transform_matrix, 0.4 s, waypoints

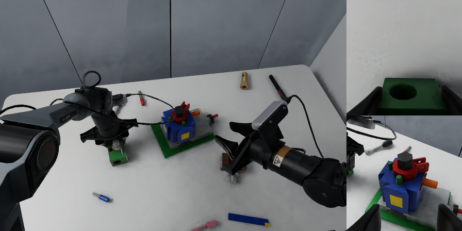R 272 -118 208, 74 52 -42, 58 -81 1, 47. L 384 182 34, 1 0 -100, 19 -98 1, 49. Camera 10 48 710, 55 -8 -83, -14 -99 0
right matrix: 0.335 0.581 0.742 0.272 0.255 -0.814 0.522 -0.118 0.907 0.014 -0.421 0.208; gripper: 0.047
left matrix: 0.983 0.186 0.009 0.384 0.186 -0.983 -0.004 0.182 0.008 0.006 -1.000 0.034; gripper: 0.049

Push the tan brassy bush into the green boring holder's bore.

right matrix: 0.335 0.580 0.742 0.272 0.254 -0.814 0.522 -0.118 0.907 0.013 -0.421 0.208; gripper: 0.048
left matrix: 0.984 0.177 -0.001 0.382 0.177 -0.984 -0.004 0.183 -0.001 0.004 -1.000 0.030; gripper: 0.005
